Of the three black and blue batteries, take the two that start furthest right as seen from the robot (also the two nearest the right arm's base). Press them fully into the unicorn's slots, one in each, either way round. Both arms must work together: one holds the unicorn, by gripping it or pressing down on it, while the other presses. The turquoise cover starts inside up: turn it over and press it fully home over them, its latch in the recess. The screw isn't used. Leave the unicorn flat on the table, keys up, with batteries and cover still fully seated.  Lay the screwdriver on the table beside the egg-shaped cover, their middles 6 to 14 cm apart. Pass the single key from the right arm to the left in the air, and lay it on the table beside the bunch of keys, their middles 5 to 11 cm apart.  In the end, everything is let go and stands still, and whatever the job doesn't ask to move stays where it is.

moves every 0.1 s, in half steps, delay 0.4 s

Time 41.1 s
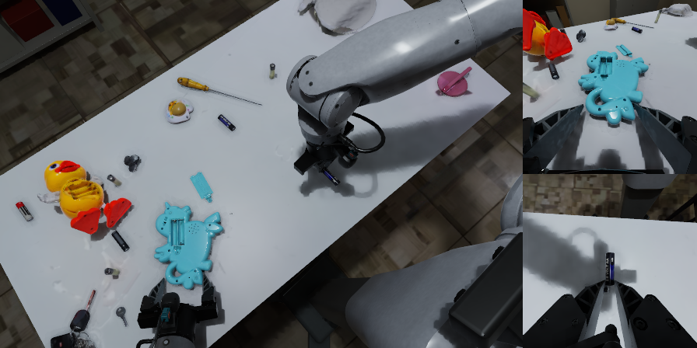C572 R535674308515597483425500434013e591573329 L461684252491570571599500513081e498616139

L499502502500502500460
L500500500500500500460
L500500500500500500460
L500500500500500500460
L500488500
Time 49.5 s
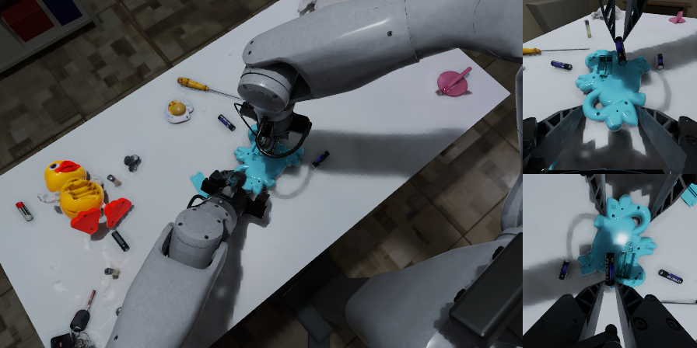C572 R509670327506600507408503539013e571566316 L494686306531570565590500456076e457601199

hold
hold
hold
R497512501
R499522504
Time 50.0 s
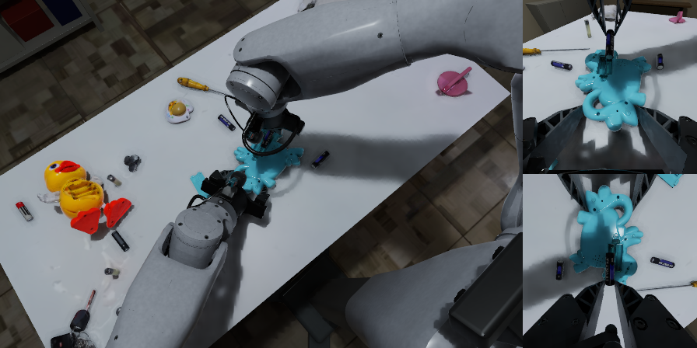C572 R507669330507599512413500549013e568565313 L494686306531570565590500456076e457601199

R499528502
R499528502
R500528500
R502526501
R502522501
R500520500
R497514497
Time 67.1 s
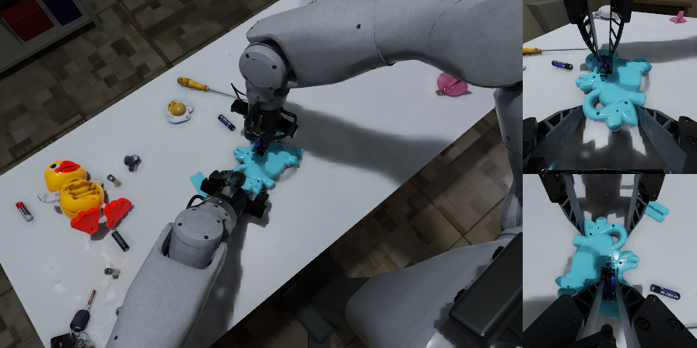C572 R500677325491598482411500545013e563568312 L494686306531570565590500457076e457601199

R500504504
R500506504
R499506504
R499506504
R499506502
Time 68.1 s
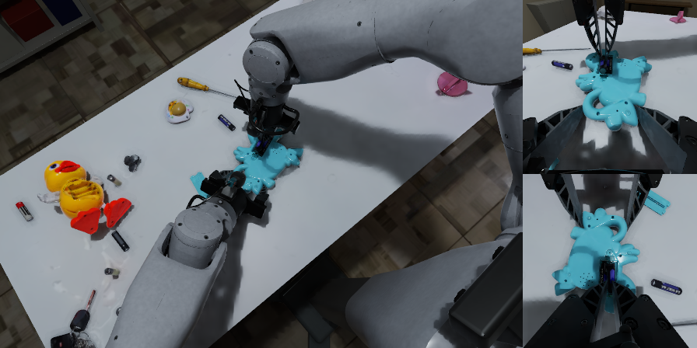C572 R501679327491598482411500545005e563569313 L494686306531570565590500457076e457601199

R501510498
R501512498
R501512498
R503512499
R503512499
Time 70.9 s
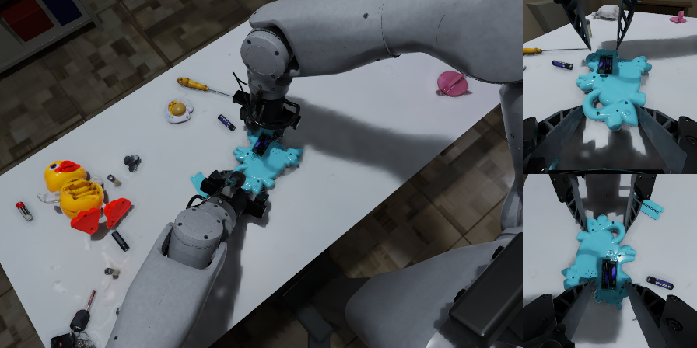C572 R501673328492598482411501545045e564567312 L494686306531570565590500457076e457601199

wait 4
R497506492499500502480
R493510486499500502480
R494512483498500499490
R494514483
R494512487
R494510489500500500489
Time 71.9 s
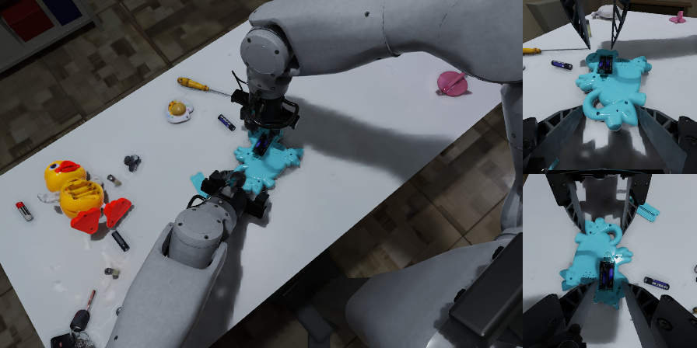C572 R500673327490598481411500545031e564567312 L494686306531570565590500457076e457601199

R494512489500500500489
R496512488500500500495
R498512488
R499510491
R500512494
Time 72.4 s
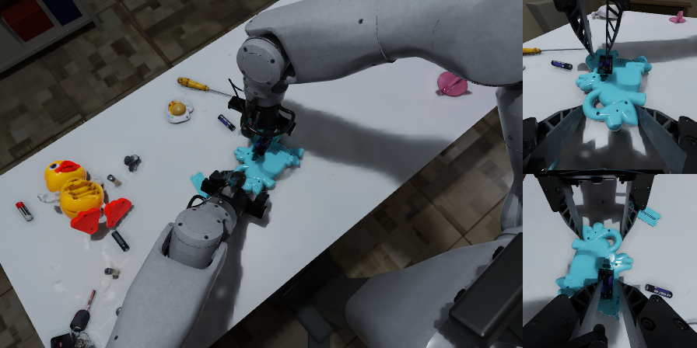C572 R498675324490598481411500546018e563568312 L494686306531570565590500457076e457601199

R501512496
R501512496
R501510496
R501508496
R503508499
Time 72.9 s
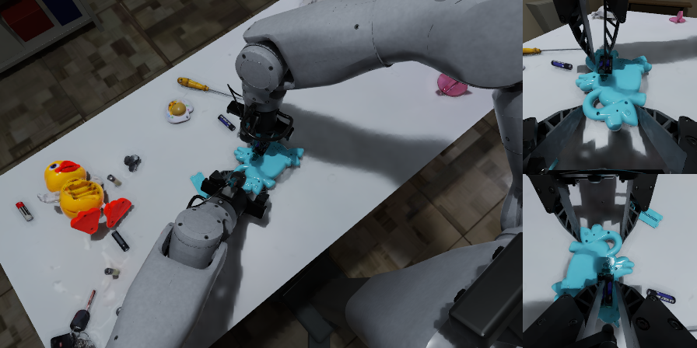C572 R498677323489598481411499546015e562568312 L494686306531570565590500457076e457601199

R503510499
R503510499
R503510499
R503510499
R503508499501498498484
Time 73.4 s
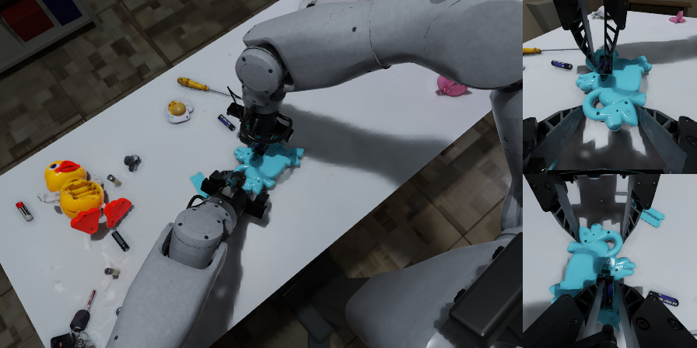C572 R498678323489597480411499546015e562569312 L494686306531570565590500457076e457601199

R503508499501498498484
R502506501500498500488
R502506501500498500488
R503506499500500500488
R504506501
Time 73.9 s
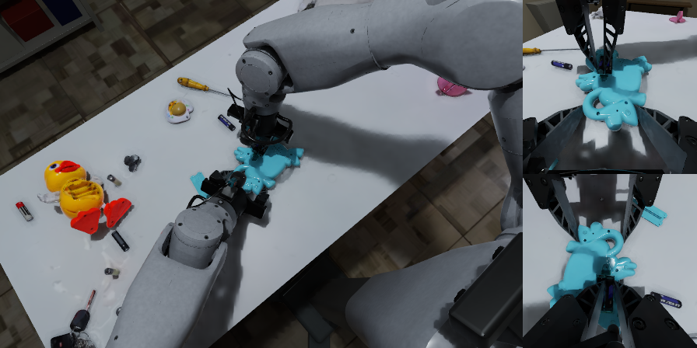C572 R498679323489597480411500546012e561570312 L494686306531570565590500457076e457601199

R505506504
R505506504
R505506504503498497490
R505508504509498495490
R505510504509500493490
R503510503509500495490
R503506503505500498490
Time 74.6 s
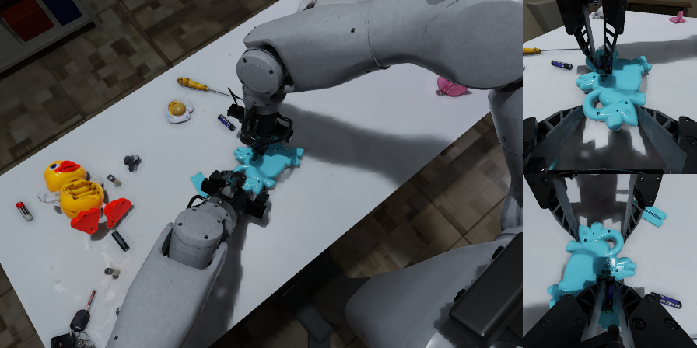C572 R498679323489597480411500546012e561570312 L494686306531570565590500457076e457601199

R503504503
R503504503
R503504503
R503504503
R503504503
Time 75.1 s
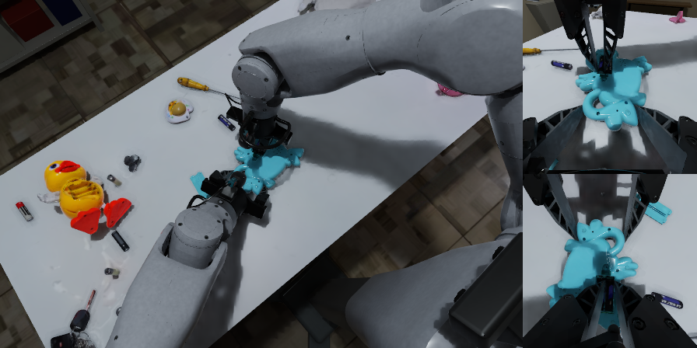C572 R498680323492598484411500546012e560569310 L494686306531570565590500457076e457601199

R503504503
R503504503
R503504503
R503504503
R503504503
R503504503
R503504503
R503502503503500499514
R502498501
R500490504
R498480510504500501494
R499484513504500501484
R504494512500500500487
R506500511
R504502510
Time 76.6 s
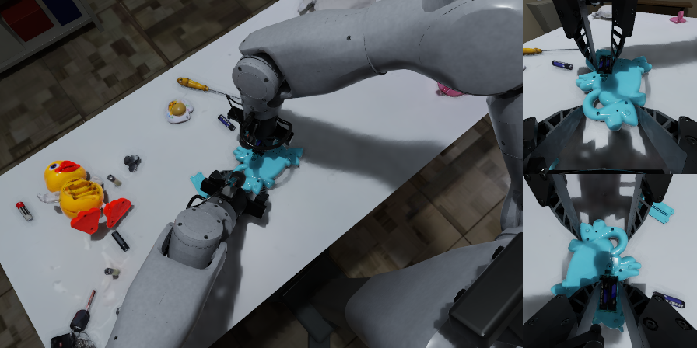C572 R498679323493598484411500546021e560569310 L494686306531570565590500457076e457601199

R504506506
R505508504
R505508504
R503508503
R504506501
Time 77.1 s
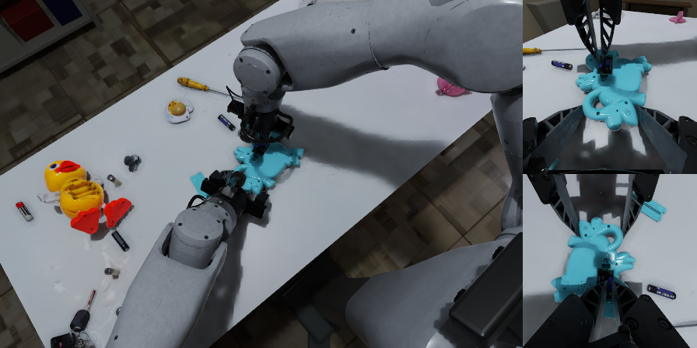C572 R499677325492598485411500546005e561568310 L494686306531570565590500457076e457601199

R503506503
R503508503
R505510504
R503508503
R503508503
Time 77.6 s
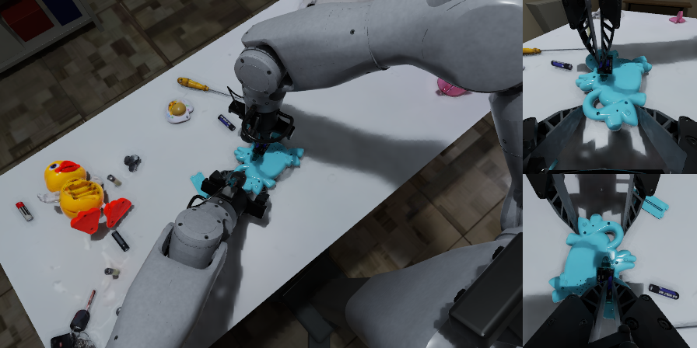C572 R499678325492598485411500546005e561569311 L494686306531570565590500457076e457601199

R504508506
R504508506
R504508506
R503506503
R503506503
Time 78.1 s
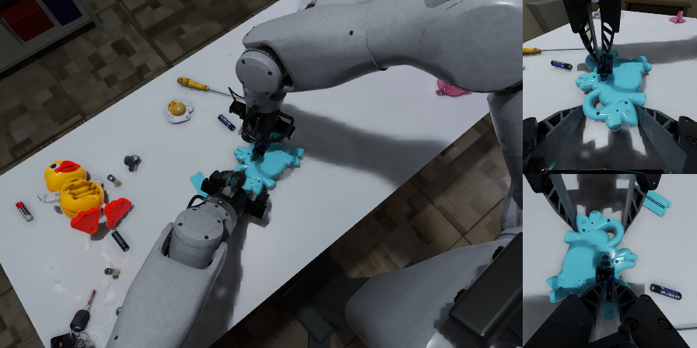C572 R499680326492598485411500546005e561569311 L494686306531570565590500456076e457601199

R503506503
R503504503
R503504503
R503504503
R503504503
R503504503
R503504503
R503504503
R503504503
R503504503
R503504503
R503492503
R503480503
R501480503
R500476500502500501540
R501472498500500500540
R499468497500498500526
R498474499500500500506
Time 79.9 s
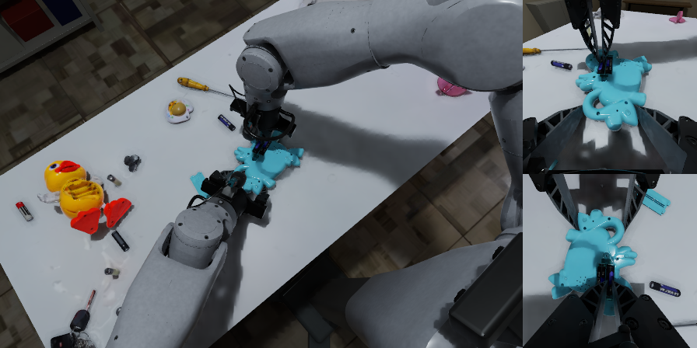C572 R500678327492599485411500546005e561569311 L494686306531570565590500456076e457601199

R497484501
R497494501
hold
hold
hold
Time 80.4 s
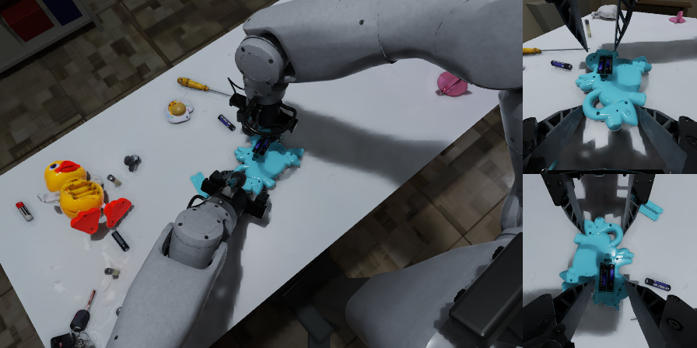C572 R500673326493599485411500545045e563566310 L494686306531570565590500456076e457601199

hold
L500500500500500500514
L500500500500500500507
L500500500500500500505
L499496504
L499496504
L499498504
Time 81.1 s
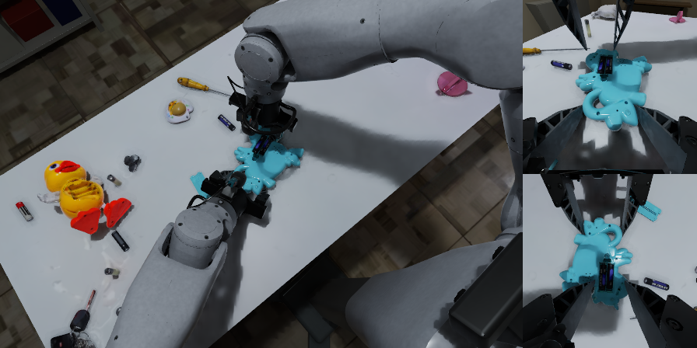C572 R500672327493599485411500546045e563566310 L494686305531570564590500456079e457601199

L495488496
L493480486
L490476483
L492484488
L494482493
L495476491
L495468491
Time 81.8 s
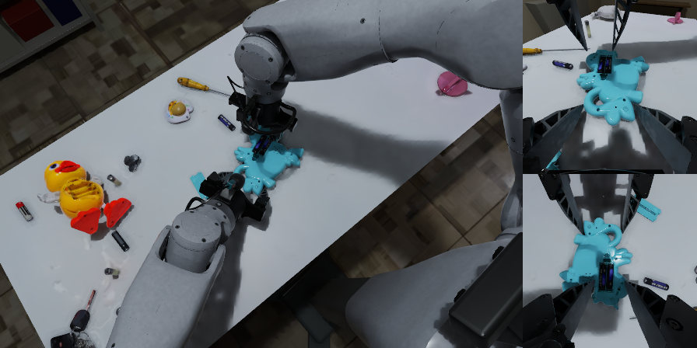C572 R500672327493599485411500546045e563566310 L493685304531570564590500456081e457600197

L494468493
L495476496
L496486500
L499494502
L499496502
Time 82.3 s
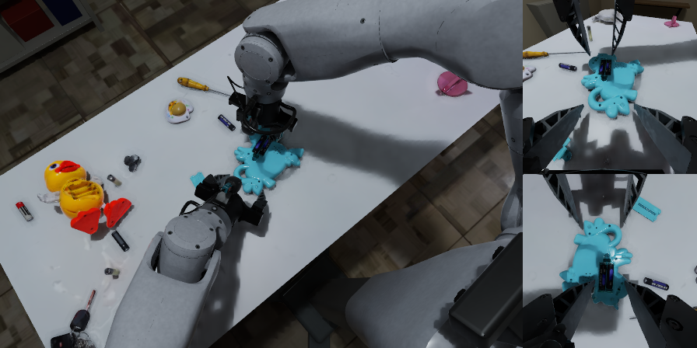C572 R500672327493599485411500546045e563566310 L492679301531570564590500456081e458599191

L499496502
L499496502
L499496502
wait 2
L499498502501498498500e500500500
L496492511503492497500e499498502
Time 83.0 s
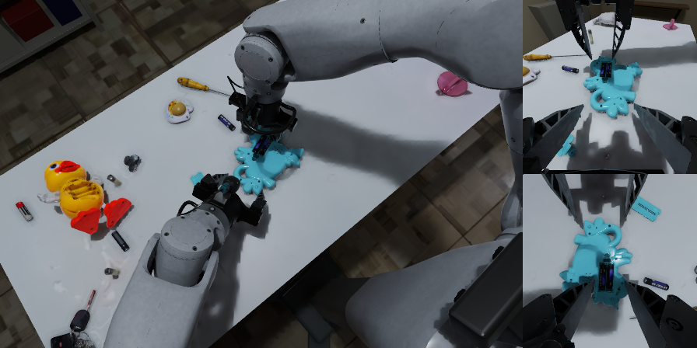C572 R500672327493599485411500546045e563566310 L492677300531570564590500456081e458598190

L491486522503484497500e500496506
L488484530504478495500e499494513
L484480535504474495500e498492514
L478482534502468494500e500490517
L473484530499462493500e499488519
L470490520496460494500e500486522
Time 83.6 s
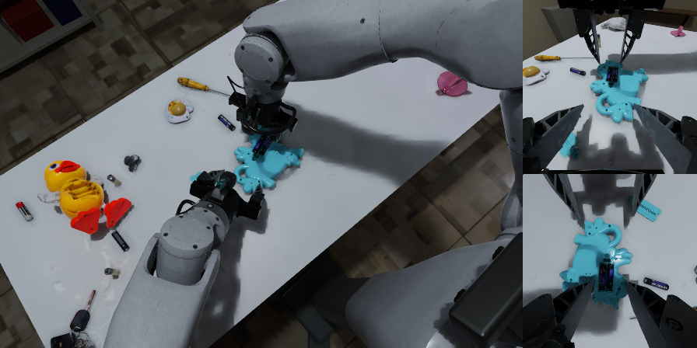C572 R500672327493599485411500546045e563566310 L490675303528568568593499463081e458598190

L468496509493460495500e500484522
L469506496487458495500e500484522
L470514484482458497500e501486524
L476516473479464498500e502486522
L480518464479466498500e501486518
